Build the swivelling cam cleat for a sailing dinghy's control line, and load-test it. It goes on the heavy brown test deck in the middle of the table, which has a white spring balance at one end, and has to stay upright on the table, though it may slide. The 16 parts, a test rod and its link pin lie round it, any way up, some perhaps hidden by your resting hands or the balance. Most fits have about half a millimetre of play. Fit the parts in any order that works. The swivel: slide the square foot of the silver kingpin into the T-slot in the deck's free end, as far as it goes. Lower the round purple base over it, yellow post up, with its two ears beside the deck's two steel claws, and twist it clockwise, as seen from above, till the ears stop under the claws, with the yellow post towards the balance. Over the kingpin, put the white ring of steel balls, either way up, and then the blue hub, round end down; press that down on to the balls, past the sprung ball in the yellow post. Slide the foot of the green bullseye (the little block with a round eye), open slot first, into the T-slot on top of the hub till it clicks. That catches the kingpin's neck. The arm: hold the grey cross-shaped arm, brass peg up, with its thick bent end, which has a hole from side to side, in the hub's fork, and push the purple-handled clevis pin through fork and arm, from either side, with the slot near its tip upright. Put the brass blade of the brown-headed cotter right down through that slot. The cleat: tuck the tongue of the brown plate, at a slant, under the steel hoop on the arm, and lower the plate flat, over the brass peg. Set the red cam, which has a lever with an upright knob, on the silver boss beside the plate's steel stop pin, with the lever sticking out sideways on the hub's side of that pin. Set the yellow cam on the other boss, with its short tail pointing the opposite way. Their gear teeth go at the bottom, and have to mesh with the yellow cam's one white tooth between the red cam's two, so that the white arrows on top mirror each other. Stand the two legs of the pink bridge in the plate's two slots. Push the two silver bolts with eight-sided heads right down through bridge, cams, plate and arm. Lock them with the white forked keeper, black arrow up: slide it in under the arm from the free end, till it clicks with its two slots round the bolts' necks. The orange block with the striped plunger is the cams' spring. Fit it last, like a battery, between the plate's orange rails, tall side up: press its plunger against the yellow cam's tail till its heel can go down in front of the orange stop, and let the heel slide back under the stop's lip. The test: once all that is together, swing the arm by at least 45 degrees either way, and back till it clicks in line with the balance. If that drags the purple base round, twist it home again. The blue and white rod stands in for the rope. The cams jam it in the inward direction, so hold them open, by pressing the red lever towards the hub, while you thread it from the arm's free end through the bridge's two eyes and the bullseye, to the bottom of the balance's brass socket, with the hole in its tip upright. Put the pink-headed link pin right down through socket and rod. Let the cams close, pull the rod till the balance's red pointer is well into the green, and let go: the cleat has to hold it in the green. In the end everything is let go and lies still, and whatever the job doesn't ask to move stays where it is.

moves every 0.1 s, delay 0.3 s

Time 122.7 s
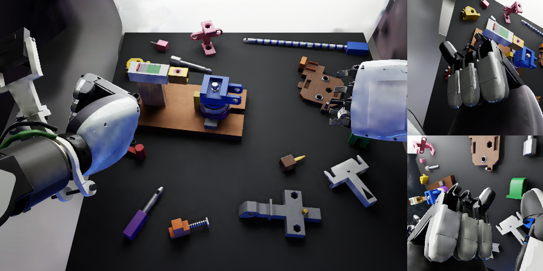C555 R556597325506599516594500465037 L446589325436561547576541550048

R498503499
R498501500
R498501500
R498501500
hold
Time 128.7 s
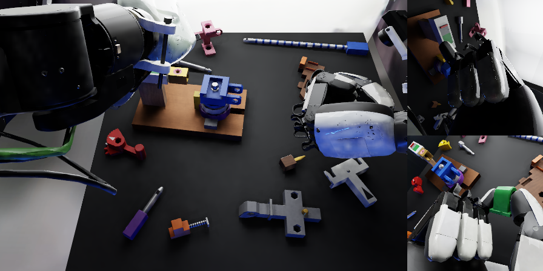C555 R539593336502563577595474519016 L471581331488599501553506585046

R482495508513487495490 L522499508496490486500
R482495508513487495490 L522499508496490486500
R482495508513488495490 L521499508496489485500
R483496508513488495490 L521499508496489485500
R482497508513487495490 L520499508496490486500
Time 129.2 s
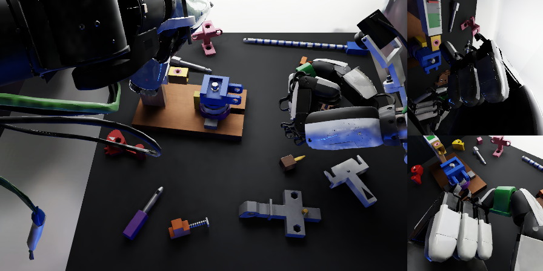C555 R532590340489545589586459531016 L480581334514599493536502593046

R483497508513487495490 L520499508496490486500
R483497508513488495490 L520500509496489486500
R484498507513488495490 L520500508496489486500
R484498507513488495490 L520501508496490486500
R486500506512488495490 L520501507496490486500
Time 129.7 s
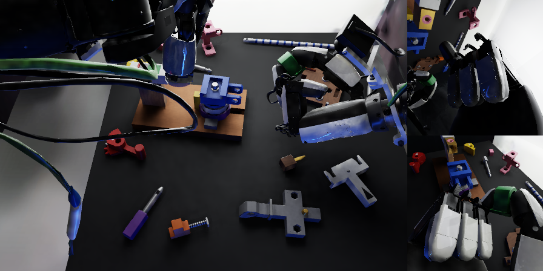C555 R526588343474526593574443537016 L489581338540591491518502598046

R488502505512487495490 L518502507495489486500
R491502503507492498490 L518503506495489487500
R495501502502498500490 L518503507495490486500
R496500500 L518503507496490486500
R497500499 L516504506496490487500
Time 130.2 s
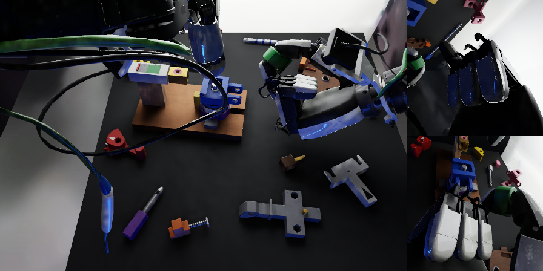C555 R521588346456509590560429537016 L499581341566575495497508600046

R497500499 L511503503497494493500
R497500499 L509503502497495494500
R498500499 L509502502497494492500
L509502502498494493500
L506503502498496495500
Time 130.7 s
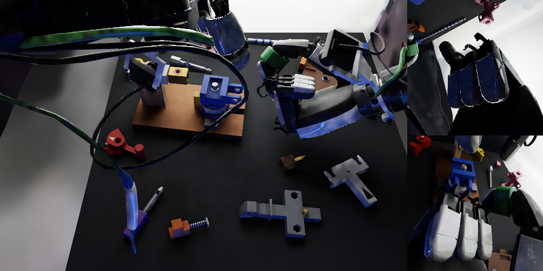C555 R521588346456509589560429537016 L506582344579561501486516598046

L506503501498496494500
L506502502498494492500
L507503501497494492500
L506503501498496495500
L502502501
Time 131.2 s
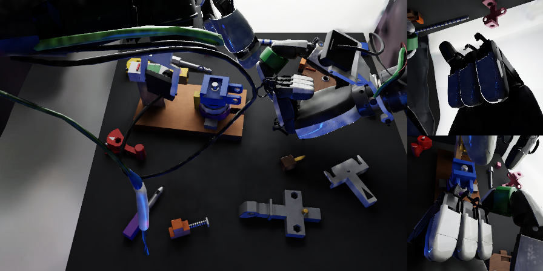C555 R520588346456509589560429537016 L509582345586551507479522595046

hold
hold
hold
L507504500
L513507501499501500500
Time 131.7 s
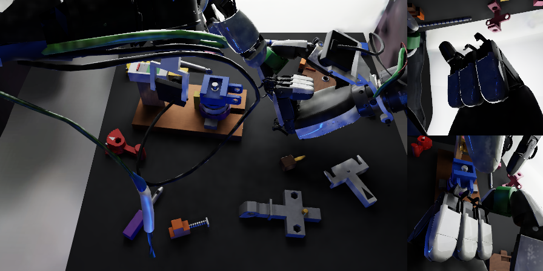C555 R520588346456509589560429537016 L511583345588546511476525594046

L516509500
L512505500
L510504499
L509504500
L509504500500501500500
L507503500
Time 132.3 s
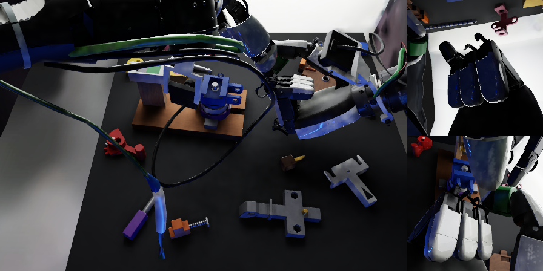C555 R520588346456509589560429537016 L516585346588546510476526594046

L505502500
L505503501
L506503501
L507504500
L506502499500501499460
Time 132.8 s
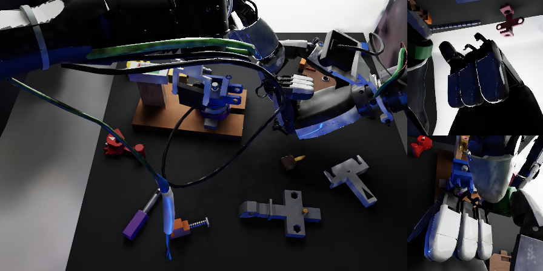C555 R520588346456509589560429537016 L518587346588546509476526594046

L503501499500501500460
L501500500500500500469
L500500500500500500480
L500500500500500500480
L501500500500500500480
